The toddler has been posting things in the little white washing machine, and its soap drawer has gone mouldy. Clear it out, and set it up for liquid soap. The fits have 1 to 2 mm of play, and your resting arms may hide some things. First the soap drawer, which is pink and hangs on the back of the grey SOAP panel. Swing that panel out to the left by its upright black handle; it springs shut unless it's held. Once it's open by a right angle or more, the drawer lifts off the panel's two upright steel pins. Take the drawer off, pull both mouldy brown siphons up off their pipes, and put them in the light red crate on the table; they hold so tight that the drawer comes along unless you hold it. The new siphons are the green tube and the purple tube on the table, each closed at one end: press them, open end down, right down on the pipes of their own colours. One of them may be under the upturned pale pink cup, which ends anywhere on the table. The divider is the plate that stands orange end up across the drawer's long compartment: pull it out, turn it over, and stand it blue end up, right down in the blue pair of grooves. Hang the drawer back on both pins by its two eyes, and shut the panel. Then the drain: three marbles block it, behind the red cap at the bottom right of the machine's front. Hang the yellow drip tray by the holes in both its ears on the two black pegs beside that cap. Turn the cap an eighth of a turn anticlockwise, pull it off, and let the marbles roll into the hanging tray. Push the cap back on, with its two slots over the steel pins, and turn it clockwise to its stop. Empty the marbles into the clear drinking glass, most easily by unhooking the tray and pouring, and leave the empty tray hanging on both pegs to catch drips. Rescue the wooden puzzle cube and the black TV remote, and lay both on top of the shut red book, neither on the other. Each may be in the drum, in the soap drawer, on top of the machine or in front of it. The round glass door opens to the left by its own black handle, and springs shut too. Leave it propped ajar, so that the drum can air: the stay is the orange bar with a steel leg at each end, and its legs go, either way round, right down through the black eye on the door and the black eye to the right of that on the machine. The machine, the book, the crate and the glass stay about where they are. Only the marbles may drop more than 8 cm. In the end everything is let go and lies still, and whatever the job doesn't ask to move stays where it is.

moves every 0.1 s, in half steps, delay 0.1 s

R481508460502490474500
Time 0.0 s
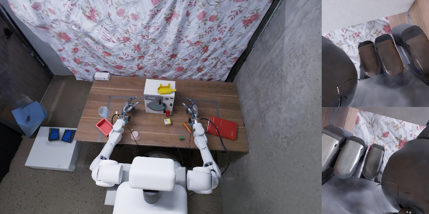C559 R563804448415495552455456422094e594782301 L464802448594486532480553582094e415781310

R464516422504482448500
R458524407504478439494
R452526408504476439495
R452524421504476439500
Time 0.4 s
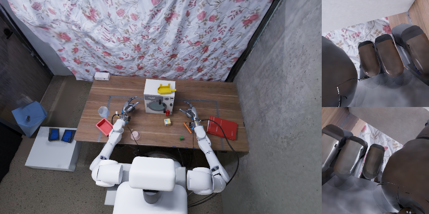C559 R557807434413525542453475415091e604777293 L464802448594486532480553582094e415781310

R452522435504476439500
R454518447506476438494
R454516454507476440494
R453514457505476441500
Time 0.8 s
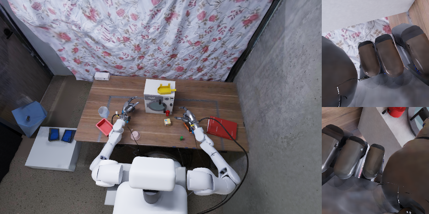C559 R549811423424558531460496408086e614769289 L464802448594486532480553582094e415781310

R453512457505476441500
R451510458507476440495
R450512456507476440495
R448512457505476441500
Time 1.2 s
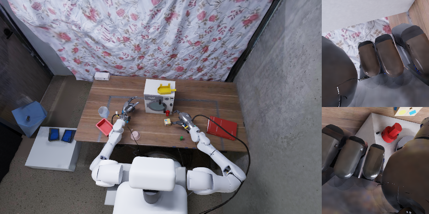C559 R541816413457588523481516403080e620761293 L464802448594486532480553582094e415781310

R448512457505476441500
R447510462505476441495
R445512468504476444495
R443512482504474444500
